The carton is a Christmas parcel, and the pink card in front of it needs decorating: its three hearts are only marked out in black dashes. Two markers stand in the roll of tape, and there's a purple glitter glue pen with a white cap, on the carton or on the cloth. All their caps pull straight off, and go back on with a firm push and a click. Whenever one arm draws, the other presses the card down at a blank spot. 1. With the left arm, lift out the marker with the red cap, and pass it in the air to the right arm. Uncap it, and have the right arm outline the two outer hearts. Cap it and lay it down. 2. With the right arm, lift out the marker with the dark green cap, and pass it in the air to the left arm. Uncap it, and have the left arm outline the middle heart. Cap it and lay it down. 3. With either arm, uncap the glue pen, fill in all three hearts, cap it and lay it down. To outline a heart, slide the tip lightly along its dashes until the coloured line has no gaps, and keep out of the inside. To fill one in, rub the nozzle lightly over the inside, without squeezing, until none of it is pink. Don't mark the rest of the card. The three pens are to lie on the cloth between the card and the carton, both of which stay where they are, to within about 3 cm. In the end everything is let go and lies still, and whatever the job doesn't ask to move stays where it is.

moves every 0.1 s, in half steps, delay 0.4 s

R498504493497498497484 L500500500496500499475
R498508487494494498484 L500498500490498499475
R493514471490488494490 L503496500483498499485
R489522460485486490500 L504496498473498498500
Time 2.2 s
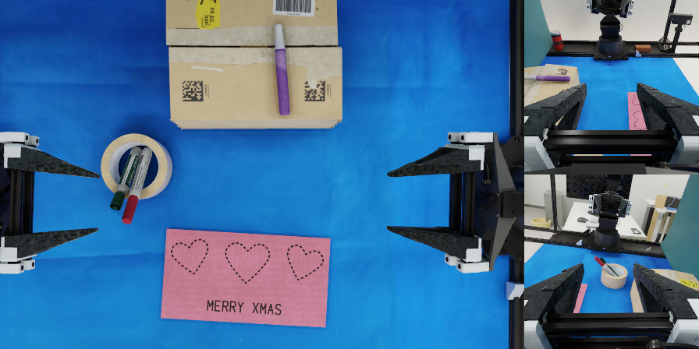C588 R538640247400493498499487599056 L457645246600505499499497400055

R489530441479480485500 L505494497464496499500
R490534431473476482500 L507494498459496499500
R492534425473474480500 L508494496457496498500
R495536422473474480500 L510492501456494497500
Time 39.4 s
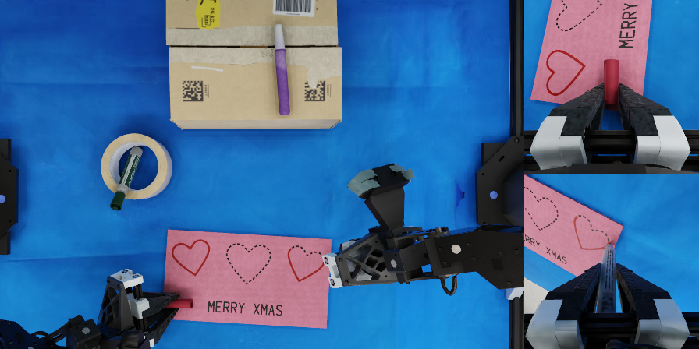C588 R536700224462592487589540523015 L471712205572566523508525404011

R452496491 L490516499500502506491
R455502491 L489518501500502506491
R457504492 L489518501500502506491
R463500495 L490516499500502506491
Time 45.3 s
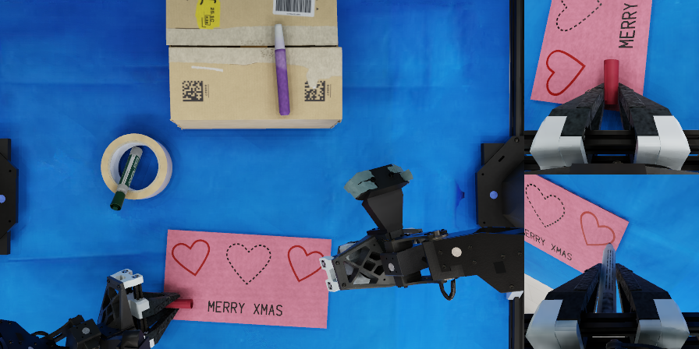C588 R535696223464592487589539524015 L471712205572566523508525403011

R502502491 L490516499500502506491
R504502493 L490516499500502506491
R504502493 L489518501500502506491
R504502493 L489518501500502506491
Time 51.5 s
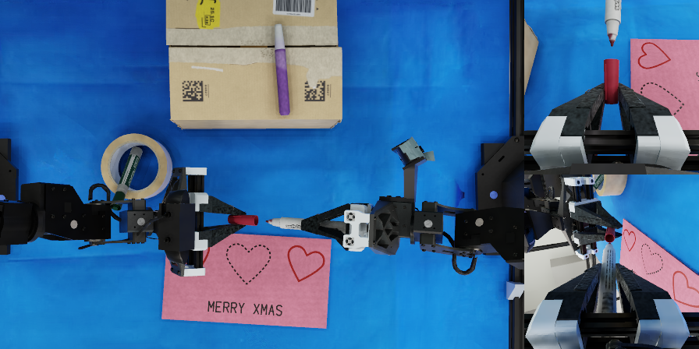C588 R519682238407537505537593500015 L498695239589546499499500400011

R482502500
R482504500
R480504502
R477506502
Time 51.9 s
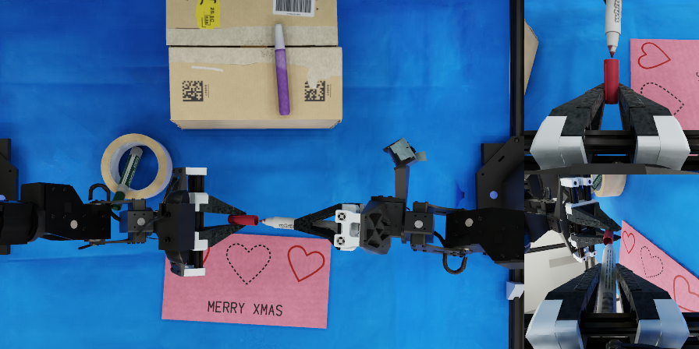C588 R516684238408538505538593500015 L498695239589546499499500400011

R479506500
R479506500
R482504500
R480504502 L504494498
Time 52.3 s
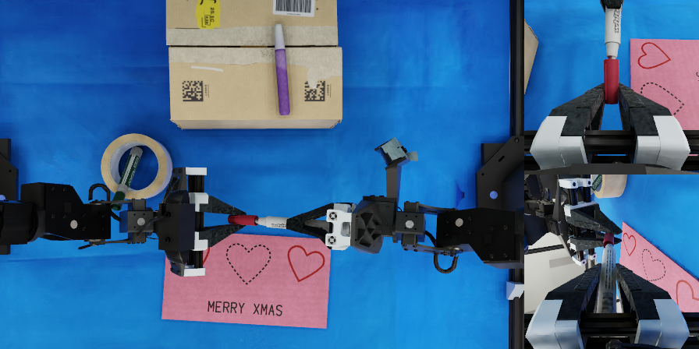C588 R513685239407538505538593500015 L498695239589546499499500400011

R480504502 L504496498
R482504500 L506494500
R487500500 L504496498
R490498502 L503498500
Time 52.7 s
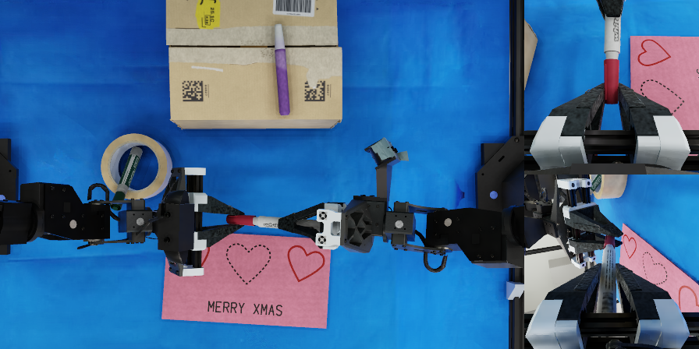C588 R511686239408538505538593500015 L497695239588547499499500400011

R492498501 L506494500
R492498501 L506494500
R492498501 L506494500
R492496501 L506494500
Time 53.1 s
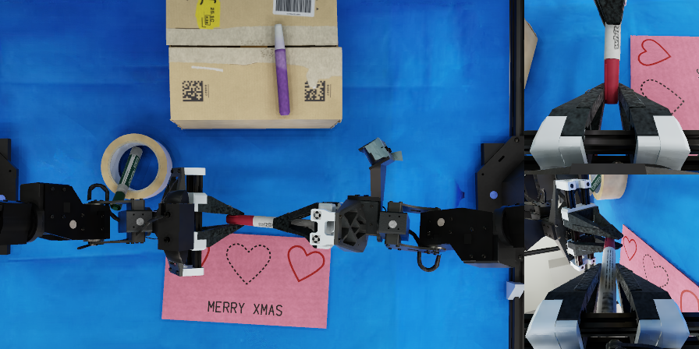C588 R509687239408538505538593500015 L497696239588547499499500400011

R492496501 L506494500
R492498501 L506494500
R492496501 L506494500
R492498501 L506494500
R492498501 L506494500
R492498501 L506494500
R492498501 L506494500
R492496501 L506494500
R492496501 L506494500
R492496501500502503525 L506494500
R492496501500502503525 L506494500
R494496500499502502520 L506494500
R496496499
R497498497
R496496499
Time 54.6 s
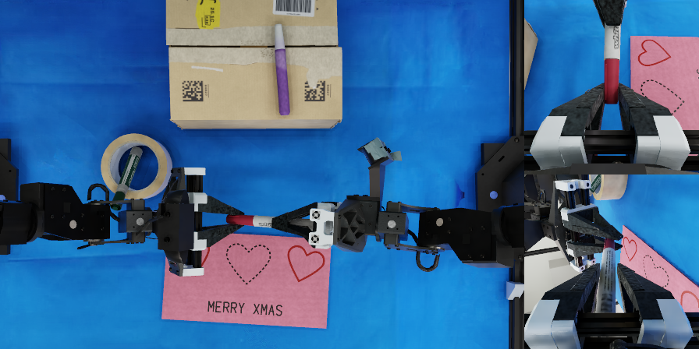C588 R509687239407537506537593500027 L497695239588547499499500400011

R497496497
hold
R497498497
R503494497
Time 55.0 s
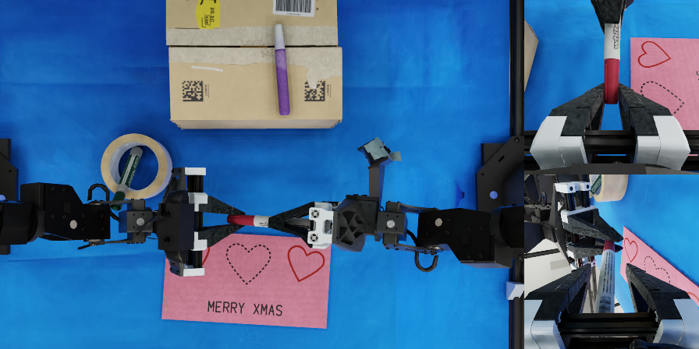C588 R509687239407537506537593499039 L497695239589546499499500400011

R508492496
R524486497
R541482498
R564478496503496497500 L499506502499502507491
R579478493 L495514506501502511491
R579474496503498497500 L493524518502500520491
R577474499504502498500 L492530528502500528491
R566472506504504498500 L484540541505500538491
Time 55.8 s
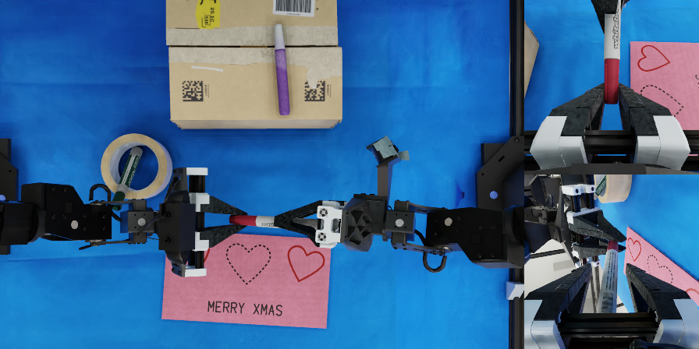C588 R512684240407536507536593499039 L498694239589545499499500400011

R559466508504504498500 L473548551505498546491
R550466508503504497500 L465552557505496546491
R547472506 L468544554505496541491
R533490501497502495500 L478528536505498528491
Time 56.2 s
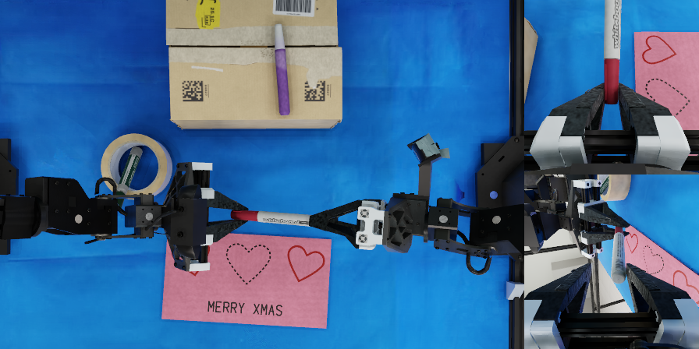C588 R523678240407536509536593501039 L498697241584555499498501400011

R532496496497500495500 L481530526503500521491
R532496493498496493500 L481534516501500517491
R532494490498494493500 L483538517501498517491
R522504492498496493500 L487530512501498511491
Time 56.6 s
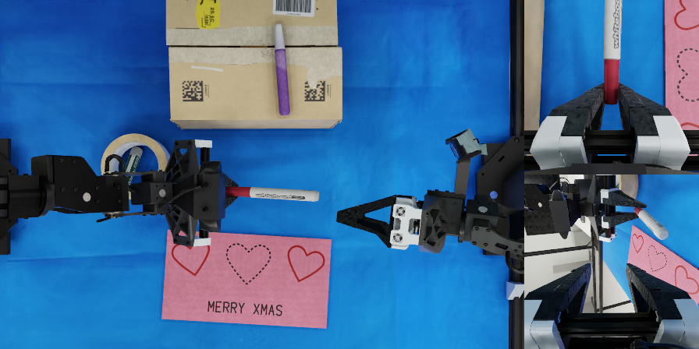C588 R530669242407535512535594502039 L494704250568573502499504400011

R517506489497496495500 L488526508501498508491
R517506489498494496500 L490524502
R517504489498492496500 L490526502
R517506489500492494500 L490526502
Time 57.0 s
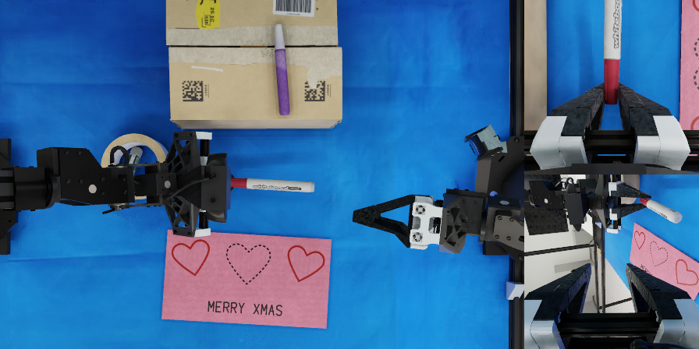C588 R534665242407535511536593501039 L492707253563578504499505400011

R517508489500494494500 L490528502
R517508489500494494500 L490528502
R513512488500494494500 L489524501
R508514491501496496500 L489520501
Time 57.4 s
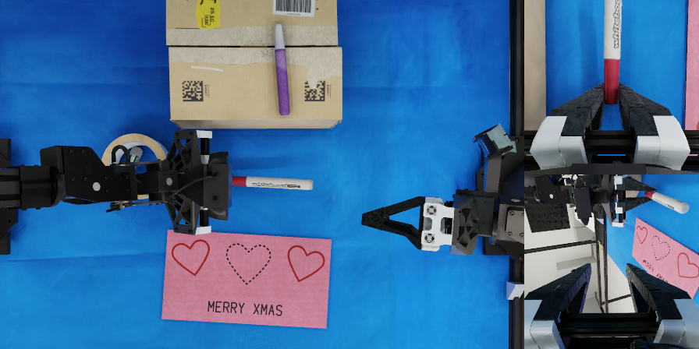C588 R537663241407535508535593499039 L492709254562578504500506400011

R506516492 L489518501
R505518491504496495500 L489516501
R504518493502496494500 L489516501
R504518493501496496500 L489516501
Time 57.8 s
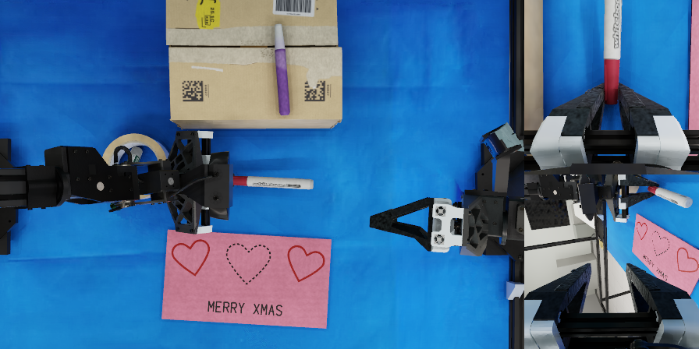C588 R538662241407536507536593499039 L492711254562578504500506400011

R504516495 L489512501
R503510497 L490508502
R501504498 L490508502
L494506500
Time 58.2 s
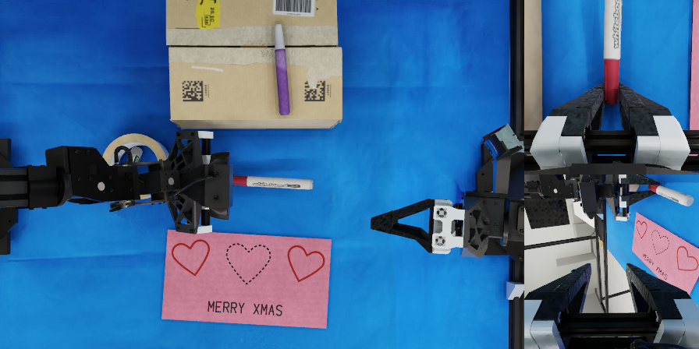C588 R539662240407536506536593499039 L492711254562578504500506400011

hold
hold
hold
hold
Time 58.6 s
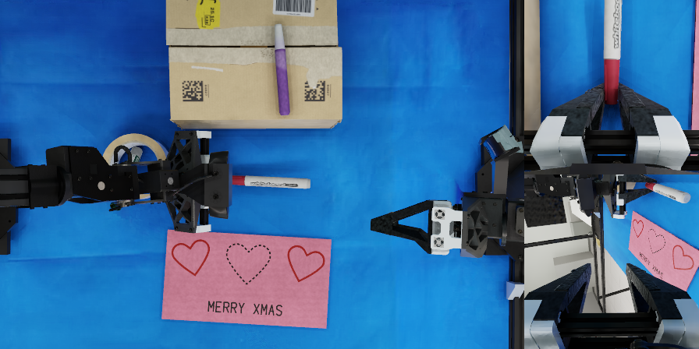C588 R539663240407537505537593500039 L491712254561579504500506400011

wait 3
L498502499500500500518
L498502499500500500518
L500500497500500500514
L500500494
L498500493
L498498493
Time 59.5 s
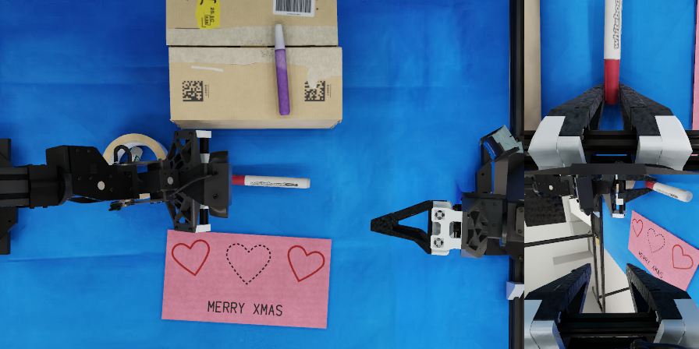C588 R539664240407537505537593500039 L491712255561579505500506400019

R490496499498502499500 L498486493
R481492497497504500500 L496474492
R454478495491510498500 L496452489498502499500
R431464495487514500500 L499432486497500495500
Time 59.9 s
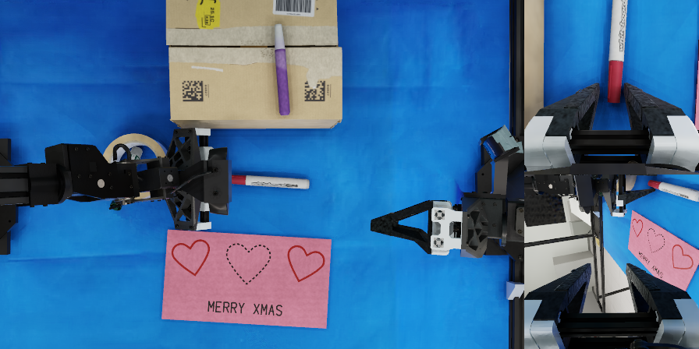C588 R539664240407537505537593500039 L491712255561579505501505400027

R416464494483516499500 L498428475493500489514
R413468498482518500500 L497432466492498488514
R410470498480520502500 L497438461490498487508
R439474498487514502500 L499456476495498490500
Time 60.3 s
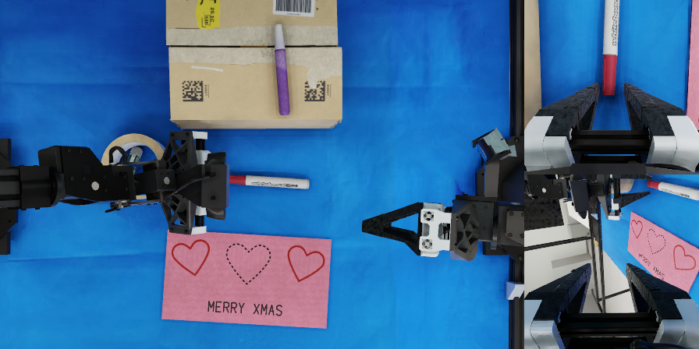C588 R535663239409540507540592497039 L489710253559581504499505400027

R440478499487514502500 L497456469492498488500
R429480500485514503500 L493454455489500488500
R415482499482518503500 L491446440484500484500
R438482502486514504500 L495456456490500487500
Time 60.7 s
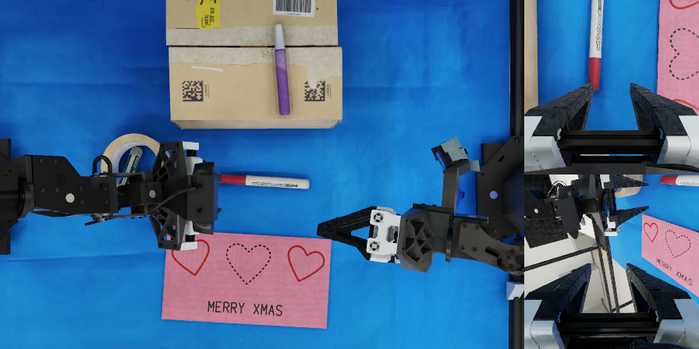C588 R522661238411543512541590485039 L487701247562579500499501400040

R438486500486514504500 L492458460488500487500
R428492502485514503500 L488454456485498487500
R417494503482518503500 L484448442482500485500
R439490504486514504500 L491460458486500488500
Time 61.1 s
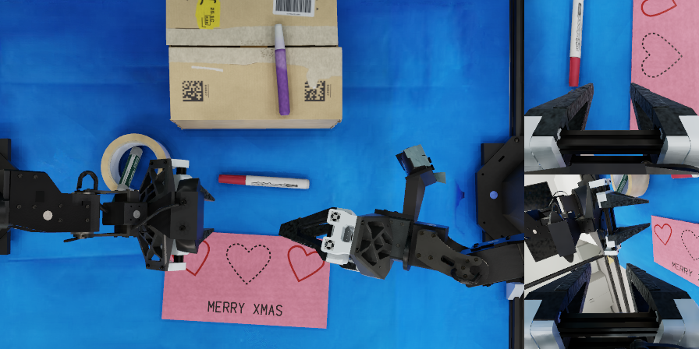C588 R510661237412546515541588476039 L485696239565576495498495400040

R441492505488514505500 L487460460485500487500
R431498505485516506500 L479458456482500487500
R420504505483518504500 L474452444478500486500
R442494504488512505500 L484464457483502489500
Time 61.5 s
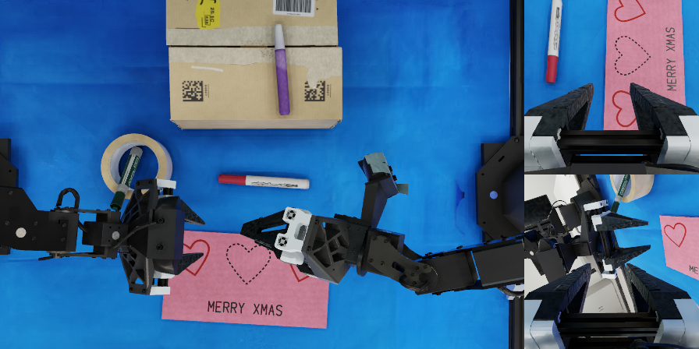C588 R499663237415548519541585467039 L482690231569572489497487401040

R445498506488512505500 L481464463482502490500
R437504507486516507500 L474462460479502490500
R425510508484518507500 L466454448478504489500
R447500507486514507500 L478464461485506490500
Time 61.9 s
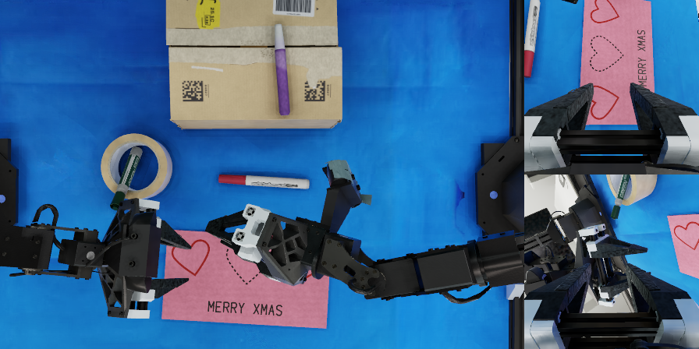C588 R488668237417551522539582459039 L477685222572567481496477403040

R448500509486514507500 L476468464484504491500
R441508511486514507500 L468466463478504492500
R433518511484516507500 L457460451474506491500
R453500510488512508500 L473468464482506493500
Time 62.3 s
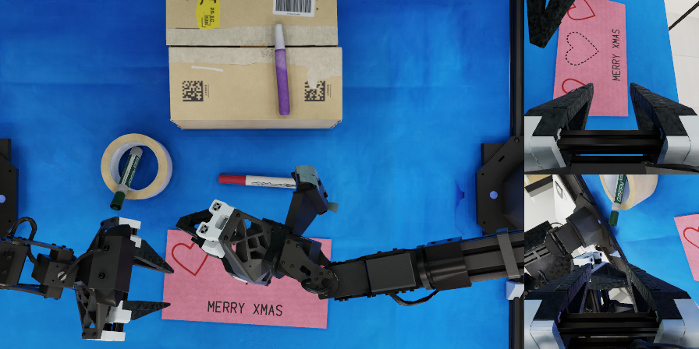C588 R478674237419553525536579451039 L472680214574562473494467406040

R454504511489512507500 L469468466481506495500
R448508512489512509500 L457466464475506495500
R447512513488514508500 L452464457474508494500
R449512517491510508500 L447466458473510495500
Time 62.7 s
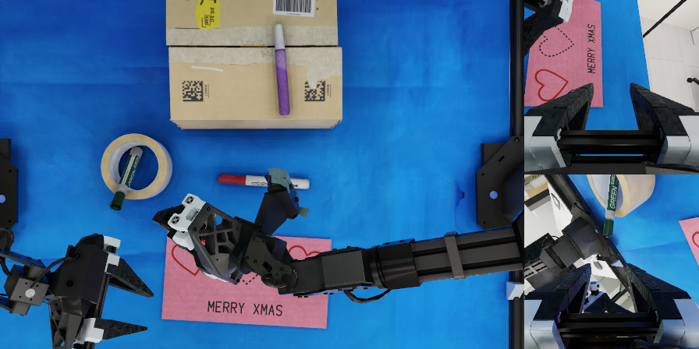C588 R469681238422556528533575443039 L465676207575556464491455411040

R452506517492508509500 L448466462471510497500
R457500514495506509500 L453470466473508498500
R468484510495504509500 L470478477483506499500
R479470503497502510500 L476482482486506498500
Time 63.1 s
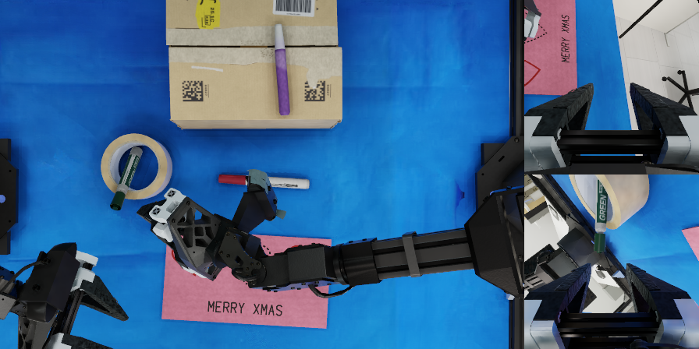C588 R462690240424557530530573438039 L457671201574549454487444418040

R486458501497502510500 L478484486486504501500
R487456500497500510500 L478484486487504500500
R488454498497502510500 L482486487490504499500
R490456499497502510500 L486488488490504499500
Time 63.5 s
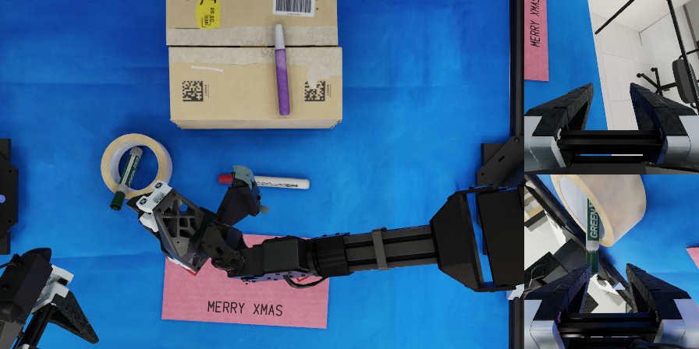C588 R457697242425558531529572436039 L449667196572542445484433428040

R493460499498502509500 L489488491491504498500
R494466500499500507500 L489490491493502499500
R494470500 L489488491494502498500
R497482500 L491490489493502499500
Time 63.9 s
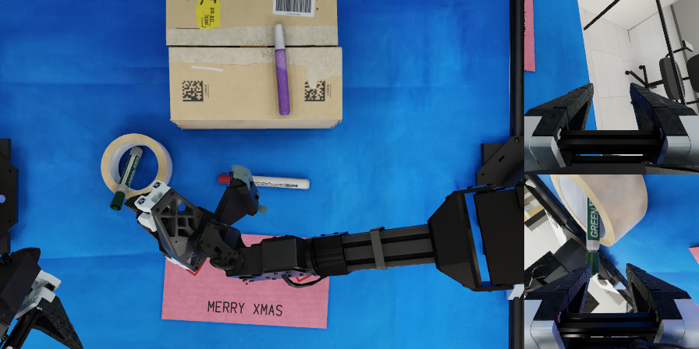C588 R456696242425558531528571436039 L444666194570539440483428433040

R500492500 L497492495
L503494497
L505494497
L505496497
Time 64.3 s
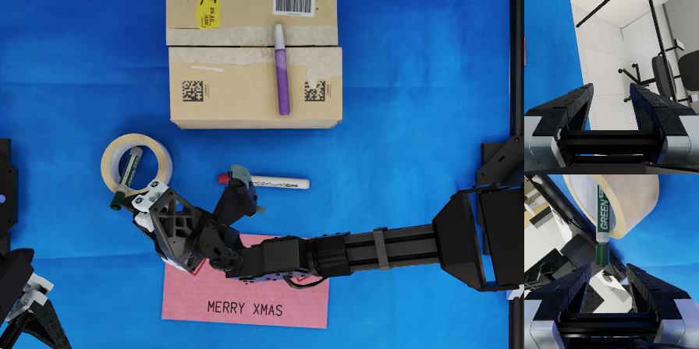C588 R456692242423556531526572435039 L441665192569537437482425437040

L505494497
L507494498
L505494497
L507496498
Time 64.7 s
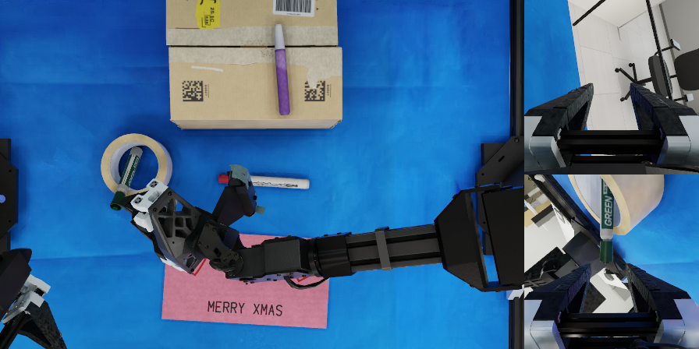C588 R455691242423555531525572435039 L440665192568536436483423438040

L504496498
R502504501 L504494498
L503494500
L503496500
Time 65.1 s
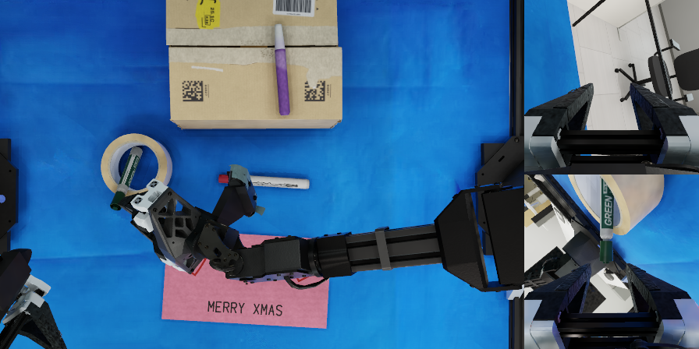C588 R455691242422555531525572435039 L441664192568536436482424438040

hold
hold
R497504503
R494506500
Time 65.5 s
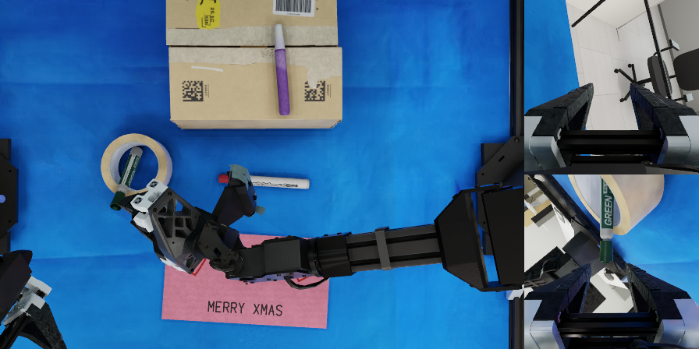C588 R455691242422555531525572435039 L441664191568535436482424438040

R486508504
R479512509
R475518511
R475524511
R477522509
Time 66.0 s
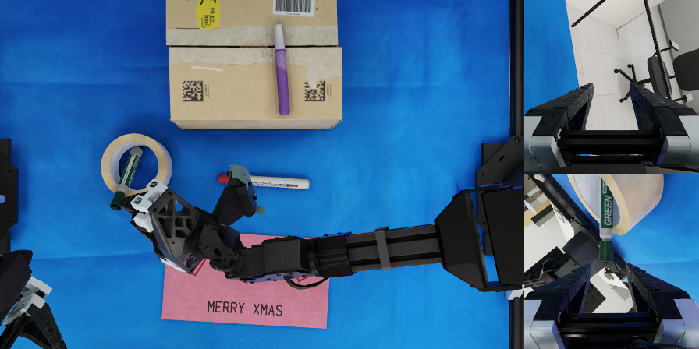C588 R455691242422555531525572435039 L441664192568535436482423438040

R483518504
R485516503
R482518503
R482518503
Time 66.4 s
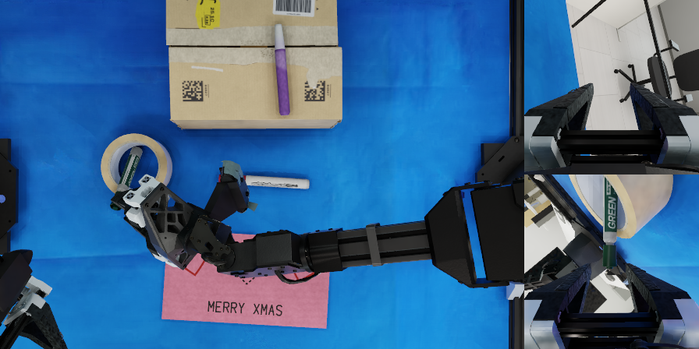C588 R452692244422555531525572435039 L441664192569535436482424438040

R482518506
R486514504
R492512501
R494510500
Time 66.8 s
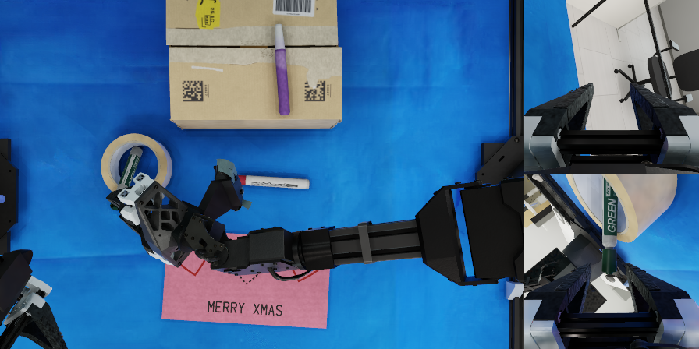C588 R450694244422555531525572435039 L441664192569535436482424438040

R494512500
R494512498
R494512500
R496506499
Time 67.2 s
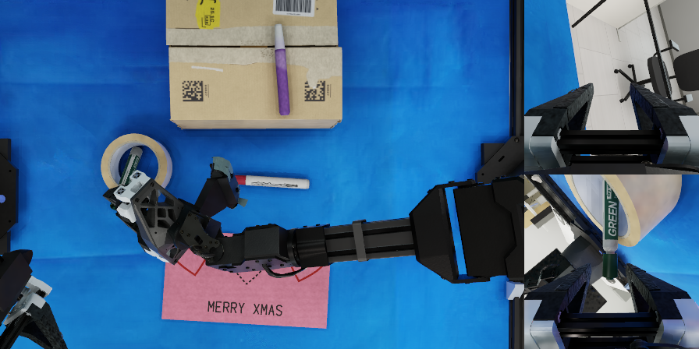C588 R449694245422555531525572435039 L441664192569535436482424438040

R497504500
hold
hold
hold
hold
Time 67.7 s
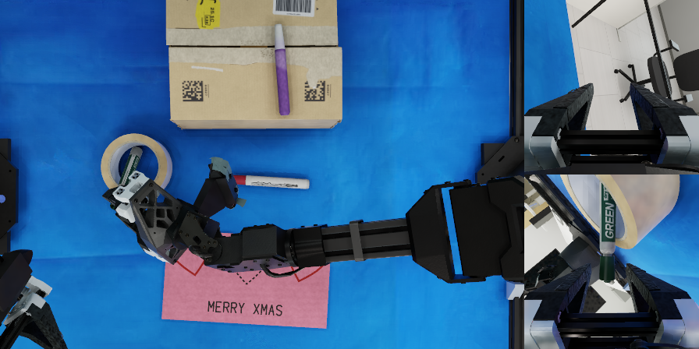C588 R448696245422555531525572435039 L441664192569535436482424438040

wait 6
R500500500500500500460
R502500501500500500460
R500500500500500500474
R501502498498500499487
R500500500498500499487
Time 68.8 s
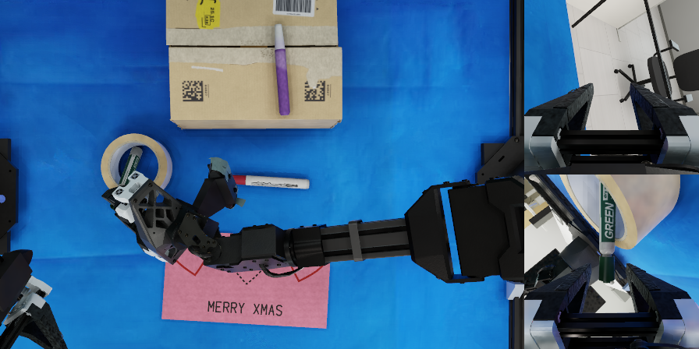C588 R448696245422555531525572435033 L441664192569535436482424438040

R502500501500500500487
R501496498
R500488494
R499468489
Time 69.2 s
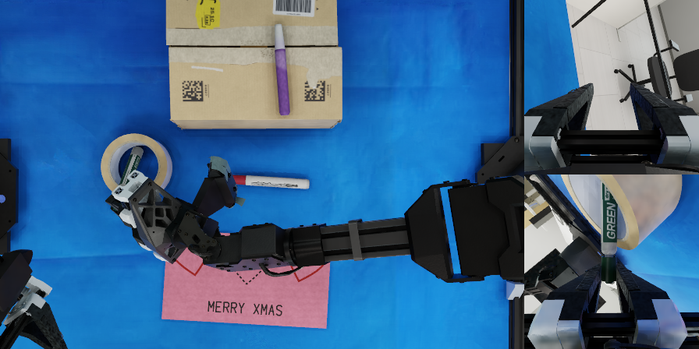C588 R448696245422555531525572435013 L441664192569535436482424438040

R497444479
R498422472504498501490
R498402465507496504490
R505408470514490502490
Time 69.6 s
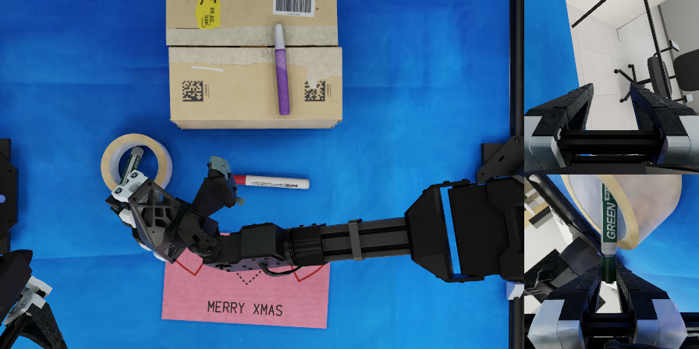C588 R448696245423556531526572436013 L441664192569535436482424438040

R512422476521486500490
R519444490531482497490
R527466499536480494490
R531480500540478492490
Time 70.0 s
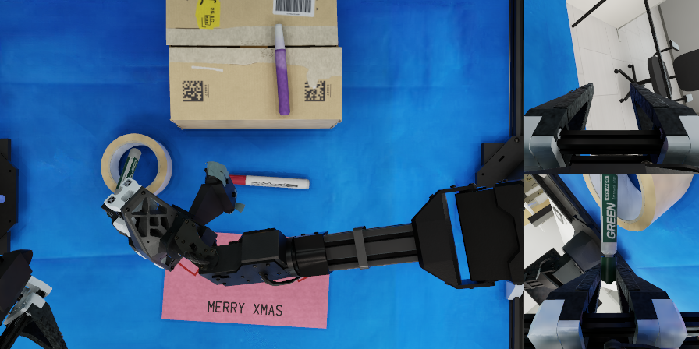C588 R449688243424556533529574439013 L441664192569535436482424438040

R533482499540476492490
R532482496540474492490
R532484493540474492490
R533484489540474492490
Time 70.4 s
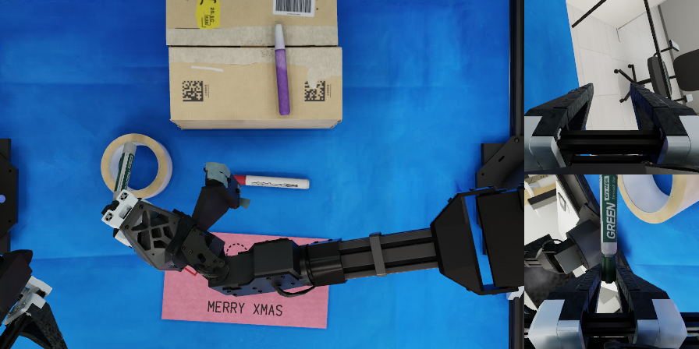C588 R451682243423553535537582457013 L441664192569535436482424438040

R535486490542472491490 L501500498
R534486487542472491490 L512500505497494503500
R536488488540472489490 L521502510495490506500
R537490487539472491490 L537502518489480509500
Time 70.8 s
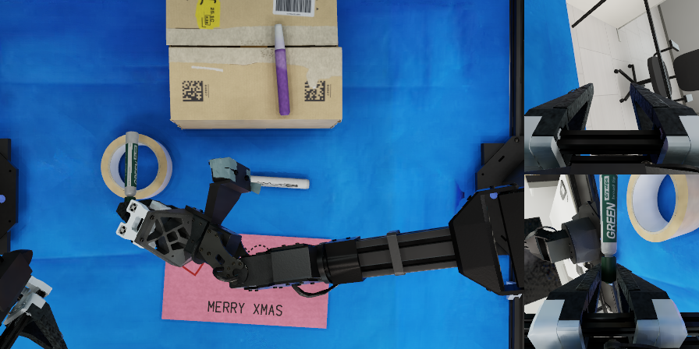C588 R456682244421549536546587483013 L441664192569535436482424438040

R537492484539472491490 L548502524486474514500
R537496484540470489490 L557504532483468517500
R538496483540470489490 L560506537481464516500
R541500482537470490490 L560508543481462516500
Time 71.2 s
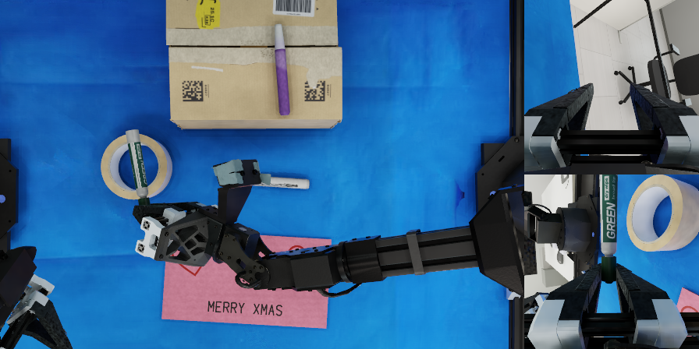C588 R462682244418545535552585511013 L443664193570536438487422439040

R542500481537470490490 L559510545481462516500
R542504481537470490490 L560510550481460516500
R544504479537470490490 L558510552481460513500
R545510478537470490490 L555514556481460513500
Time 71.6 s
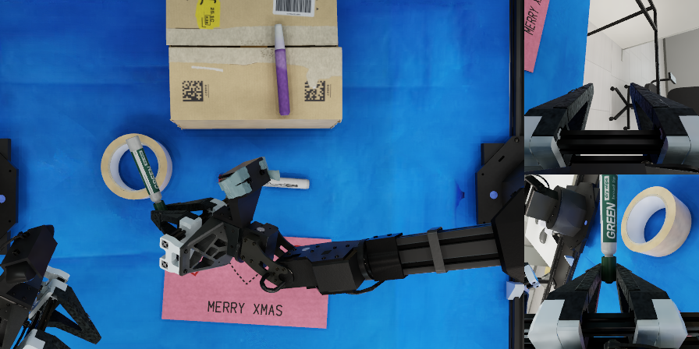C588 R468683243415543531553576539013 L452666198577538449506416446040

R546508479537470490490 L553514558481460513500
R551512477536468488490 L549516562481460513500
R551514477536468488490 L547516563483460511500
R552516479535468490490 L543520567484460510500
